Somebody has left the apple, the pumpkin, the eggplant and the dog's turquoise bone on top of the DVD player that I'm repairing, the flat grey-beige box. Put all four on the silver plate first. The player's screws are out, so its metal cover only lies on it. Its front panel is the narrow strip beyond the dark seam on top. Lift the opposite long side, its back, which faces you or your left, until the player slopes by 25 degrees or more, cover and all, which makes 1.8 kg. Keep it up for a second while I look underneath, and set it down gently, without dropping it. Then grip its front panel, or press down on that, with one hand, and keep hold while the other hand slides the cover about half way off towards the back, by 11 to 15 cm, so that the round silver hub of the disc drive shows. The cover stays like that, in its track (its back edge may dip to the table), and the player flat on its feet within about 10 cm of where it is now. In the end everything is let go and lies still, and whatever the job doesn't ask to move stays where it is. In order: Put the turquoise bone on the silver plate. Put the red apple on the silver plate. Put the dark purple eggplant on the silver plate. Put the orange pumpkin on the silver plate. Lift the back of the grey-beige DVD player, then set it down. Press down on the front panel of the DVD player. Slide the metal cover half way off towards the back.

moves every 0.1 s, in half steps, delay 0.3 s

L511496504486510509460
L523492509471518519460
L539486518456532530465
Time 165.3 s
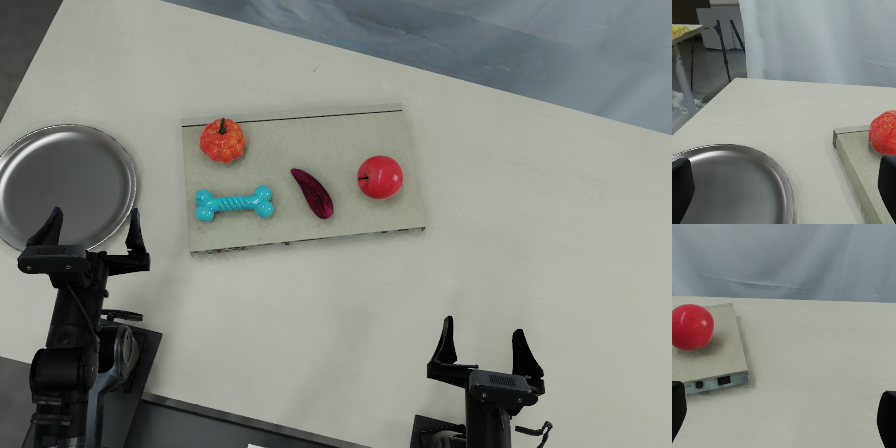C570 R576688282513524596599506486100 L435688321497521598600503503100

L548482524447540538484
L558486530444548543495
L561492534444552545500
L567504536444556545500
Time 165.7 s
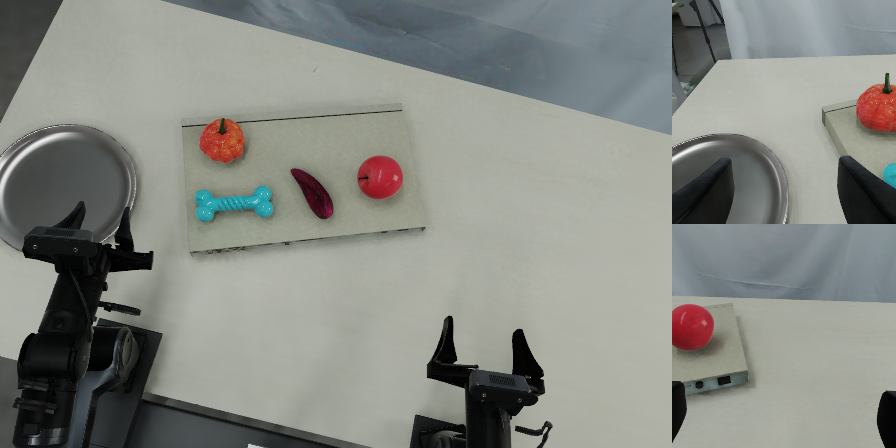C570 R576688282513524596599506486100 L440687323506542591598514487051

L572510539446560545500
L580520538446562543500
L584526537447562540500
L589536531449564540500
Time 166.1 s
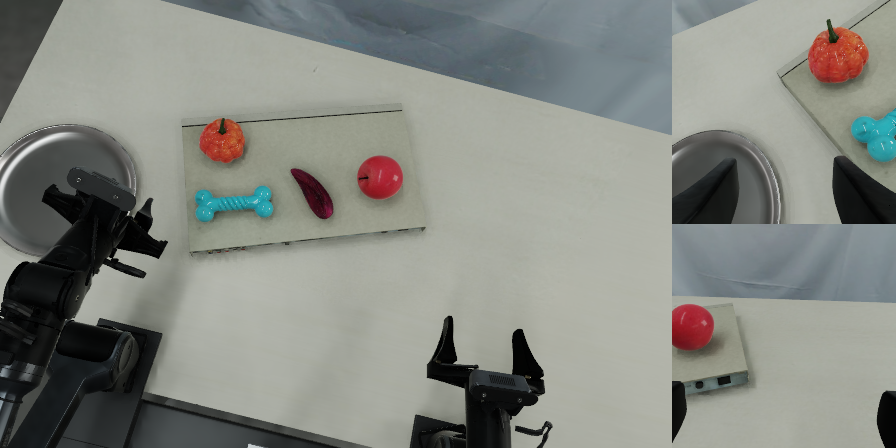C570 R576688282513524596599506486100 L450686329515570569583529453050

L592544529449566538500
L595556520451566538500
L595564514451566536500
L585562506456560532500
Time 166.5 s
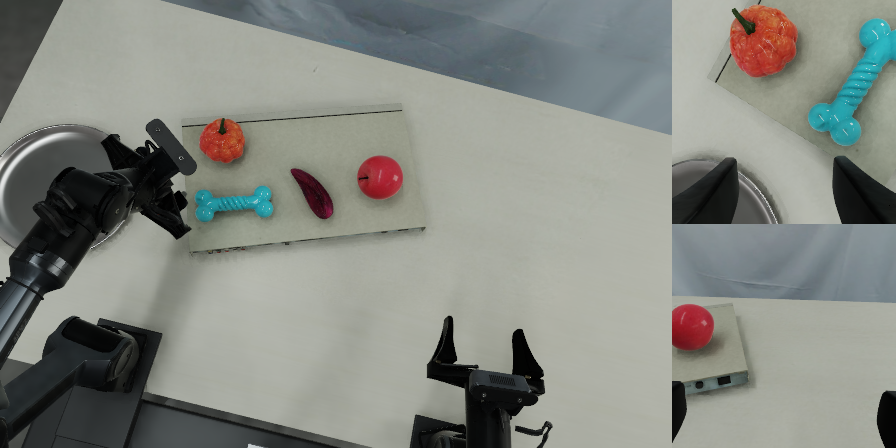C570 R576688282513524596599506486100 L463692336515591539554526420050

L574560500461552527500
L546538494475534516500
L525518492485518507500
L510504492492506502500
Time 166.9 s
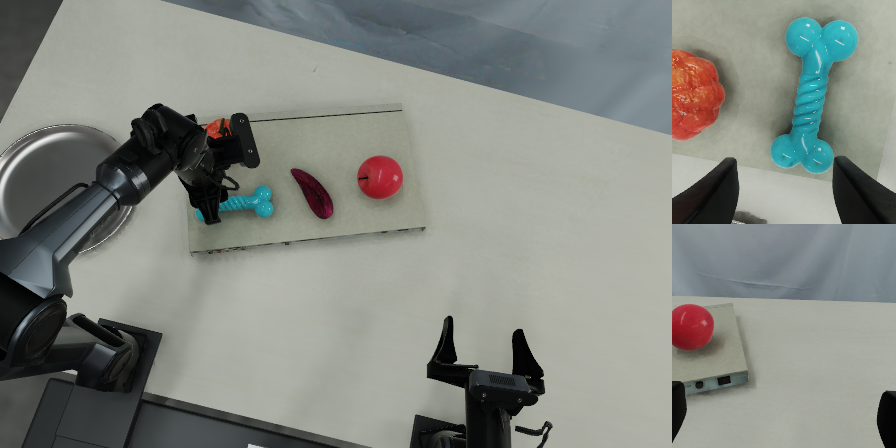C570 R576688282513524596599506486100 L477702339506599512520511403050

L509500494
L507502492
L507502494
L507502494
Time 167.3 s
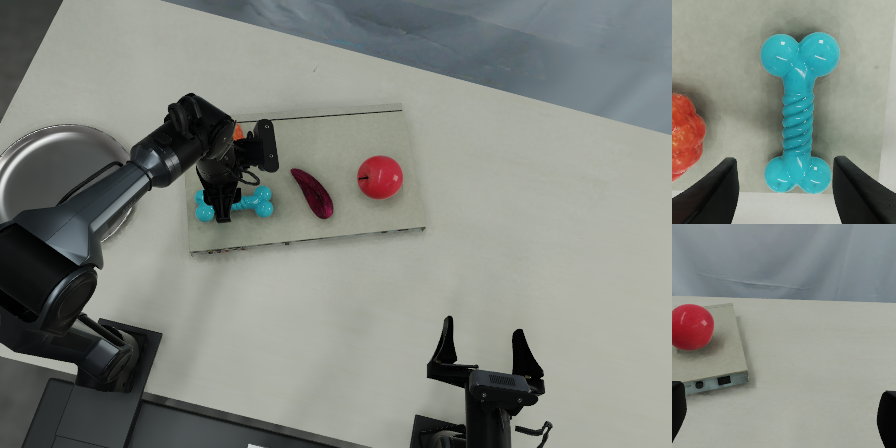C570 R576688282513524596599506486100 L479704339503600507513507401050

L505500497
hold
hold
hold
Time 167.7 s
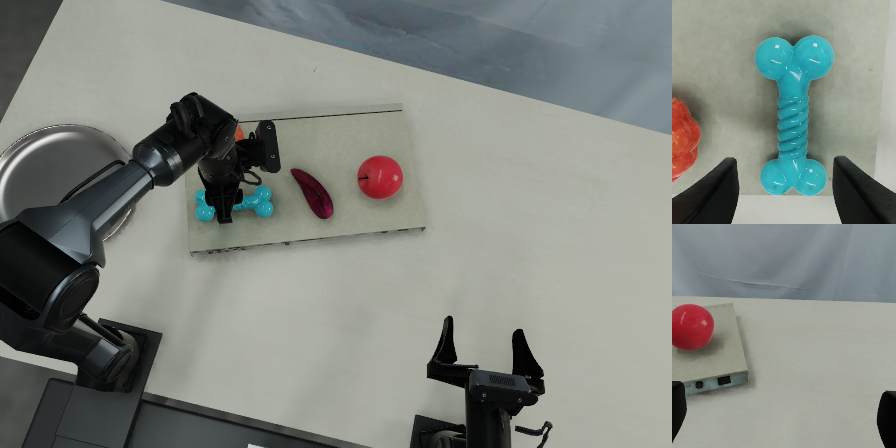C570 R576688282513524596599506486100 L480704339503600506513505401050

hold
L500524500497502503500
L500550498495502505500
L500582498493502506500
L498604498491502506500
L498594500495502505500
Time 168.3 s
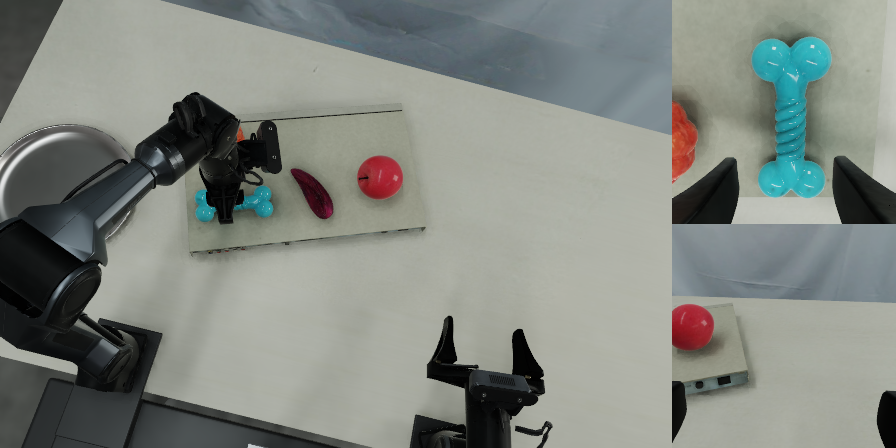C570 R576688282513524596599506486100 L480706338502600503512503401050

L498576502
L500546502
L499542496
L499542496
